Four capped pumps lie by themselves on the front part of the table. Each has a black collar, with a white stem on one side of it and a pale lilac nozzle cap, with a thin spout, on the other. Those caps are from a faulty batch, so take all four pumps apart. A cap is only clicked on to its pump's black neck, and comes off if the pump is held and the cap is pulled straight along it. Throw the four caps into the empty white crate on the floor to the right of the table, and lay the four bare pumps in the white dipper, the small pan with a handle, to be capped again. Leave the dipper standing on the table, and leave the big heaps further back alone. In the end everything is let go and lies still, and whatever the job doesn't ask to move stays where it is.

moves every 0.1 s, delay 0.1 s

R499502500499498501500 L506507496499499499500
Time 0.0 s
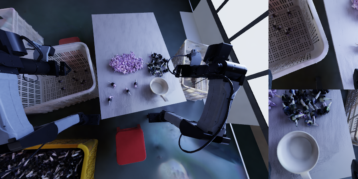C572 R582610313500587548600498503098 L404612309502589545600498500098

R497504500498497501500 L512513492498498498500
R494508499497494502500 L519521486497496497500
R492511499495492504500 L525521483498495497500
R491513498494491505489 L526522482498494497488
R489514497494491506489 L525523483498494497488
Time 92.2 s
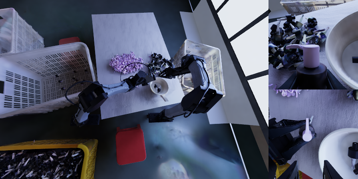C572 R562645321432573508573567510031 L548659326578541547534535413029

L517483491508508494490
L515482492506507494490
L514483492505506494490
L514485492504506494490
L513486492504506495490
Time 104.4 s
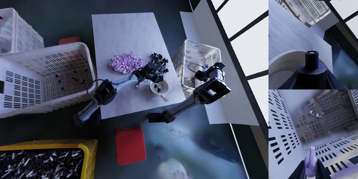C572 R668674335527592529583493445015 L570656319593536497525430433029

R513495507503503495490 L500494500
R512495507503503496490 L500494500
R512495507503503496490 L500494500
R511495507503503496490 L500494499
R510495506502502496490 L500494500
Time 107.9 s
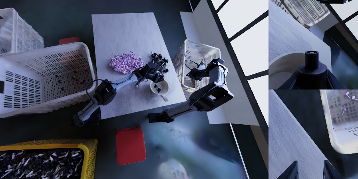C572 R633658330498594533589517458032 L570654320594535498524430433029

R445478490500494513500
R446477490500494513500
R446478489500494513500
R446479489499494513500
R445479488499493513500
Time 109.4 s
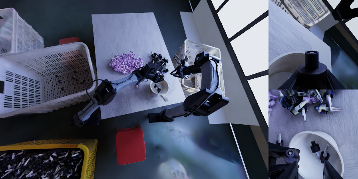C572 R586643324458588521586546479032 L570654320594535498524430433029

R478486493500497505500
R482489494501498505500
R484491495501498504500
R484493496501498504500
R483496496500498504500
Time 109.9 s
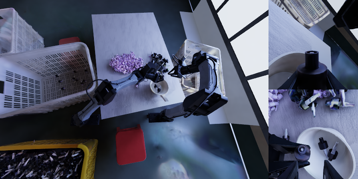C572 R580642324454587518585549482032 L570654320594535498524430433029

R483498496500498505500
R484499495500499505500
R487498495500499504500
R490496496500500503500
R491495497
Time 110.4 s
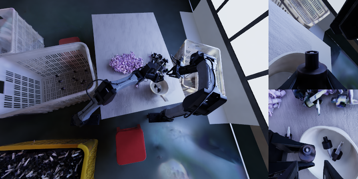C572 R578643323451586516584551483032 L570654320594535498525430433029

R492495497
R492494497
R493495496
R495496496
R497497497
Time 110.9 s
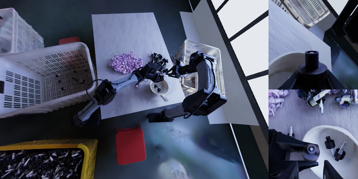C572 R576642323450585517584552483032 L570654320594535498525430433029

hold
hold
hold
hold
hold
hold
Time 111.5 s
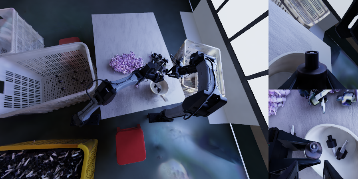C572 R575641322450585517583553483032 L570654320594535498525430433029

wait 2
R498507501
R496513502500499499500
R494517503
R494516505
R497512507503500498500
R499509507503500497500
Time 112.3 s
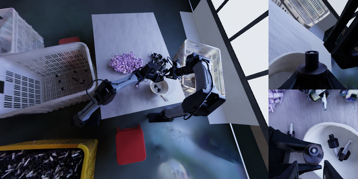C572 R572646322449585514583553483032 L570654320594535498525430433029

R499507507504500497500
R499507506503501498500
R500507505503501498500
R500507505502501498500
R500506505503501498500
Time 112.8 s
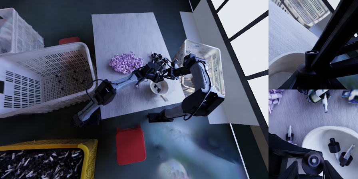C572 R571649323449585514583553484032 L570654320594535498525430433029

R500504504502500498500
R502502504502500498500
R503501503502500498500
R503501503
R503501503
R503501503
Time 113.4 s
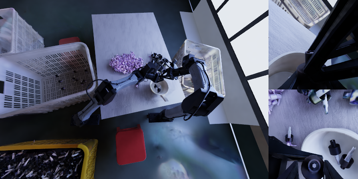C572 R570651323449585515583553484032 L570654319593535497525430433029

R503501502
R502501501
R502501500500501498468
R501500499500501499468
R500500499500500499488
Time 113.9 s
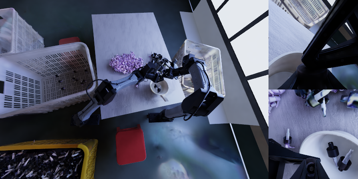C572 R571651324451585516584552484010 L570654320594535498525430433029

R499499499500499500492
R499499499500499500492
R499499499500499500492
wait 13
L500500500500500501517
L500500500500500501517
L500500500500500500515
R503500503
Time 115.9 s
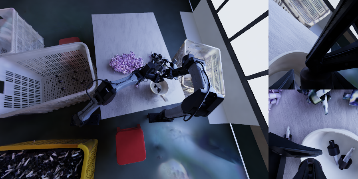C572 R570651323450585515585552486008 L570654319593536497525430433044

R505501506501504500492 L501498501
R505501506501504500492 L501498501
R504501506501504500492 L492495501501499499500
R503501505 L484493502
R500505501501498498492 L471492501500496502500
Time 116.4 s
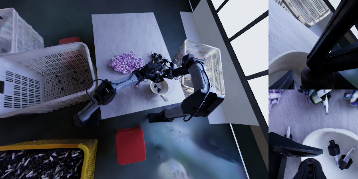C572 R570651323450585515585552486008 L569655319593536497525430433044

R498508496502493496492 L461485503500493504500
R495514491502487492492 L458485507499490509506
R494519486503482490492 L461486508499488513507
R491522484503479488492 L464494505498487517500
R492522484504477487492 L463506500496487522500
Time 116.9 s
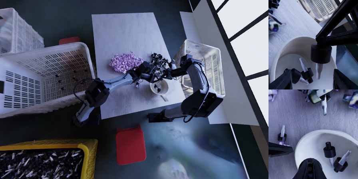C572 R569654322454588514588546496008 L557653319589545505538431438051

R494522485504477487492 L460516498495488526500
R495521485504476487492 L459521497494488528500
R495521485504476487492 L459519497495489528500
R495521485504476488492 L460511497497490527500
R495521485504475488492 L459508497498491527500
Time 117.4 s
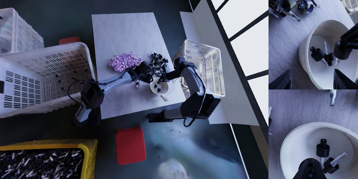C572 R566660317464593508592533522008 L545659320571570513565443451051

R495521486503475488492 L459510496499492527500
R493524484503477489492 L459515494498493529500
R492527481502480491492 L458521492498494530500
R492528480501485494492 L459528491498496532500
R494524484501489496492 L459538490496497533500
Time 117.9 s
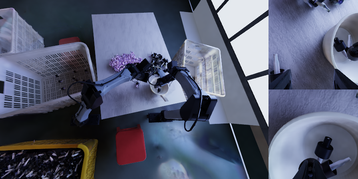C572 R562668311474596503586522547008 L534657320549585519583462459051

R496517490501493497492 L465540490496498528500
R498510495501495498492 L468538490496499526500
R499506497501497499492 L472532490497500523500
R499505496500497499492 L478526492498501521500
R499505494499497499492 L480525492498501519500
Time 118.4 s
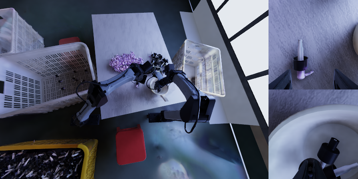C572 R561672309475597504583519552008 L526665319525595518591483463051

R499505493498497499492 L481522492498501517500
R499505492498497499492 L482522492498502516500
R499505493 L485522493498502515500
R500503495 L487522493498502515500
R500501498 L488523492497502516500
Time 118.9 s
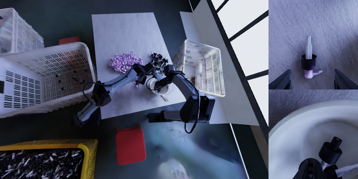C572 R561673308476597503582519553008 L524668319515597518593493463051

L486521491497502514500
L485518491497502512500
L483515491497502511500
L485514492497502510500
L487513492497502509500
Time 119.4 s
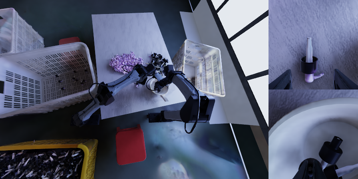C572 R561674308476597502582519554008 L524670319510598518593498462051

L488513493497502508500
R500500500500500500524 L491512494498501507500
R500500500500500500524 L494510495498501505500
R500500500500500500518 L496507497499501503500
L498503499
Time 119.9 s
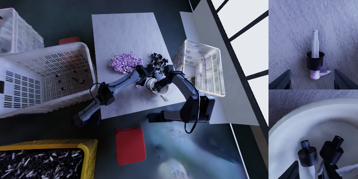C572 R561674308476597502582519554030 L521673318504599516592503461051

hold
L501498501
L502495502
L502495502
L501495501
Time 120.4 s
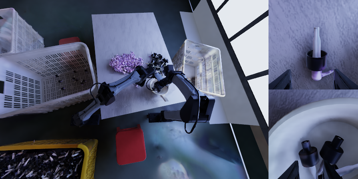C572 R561674308476597502582519554030 L521675317502599515592504460051

L501495501
L501494501
L501492501
L501492501
L501492501
L501493501
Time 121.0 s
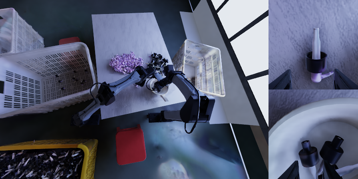C572 R561674308476597502582519554030 L521675317502599515592504460051

L500494500
L500496500
L500497500
hold
hold
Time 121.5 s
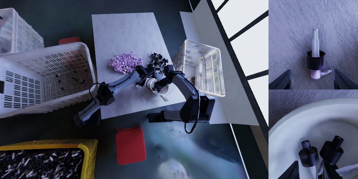C572 R561674308476597502582519554030 L521673317504599516592503460051

L500502500
L500502500
L500502500
L500502500
hold
L500502500
L500503500
L500504500
L500503500
R500490500 L501511500
R500481499 L503519500
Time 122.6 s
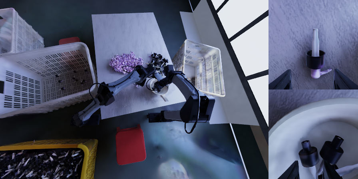C572 R561674307476597502582519554030 L521672317504599516592503460051

R503470499501504503500 L503527500
R506463500503508506500 L503531501
R507467498504514511500 L503530502
R506474496505518516500 L503528503
R504480496506519519500 L502526503
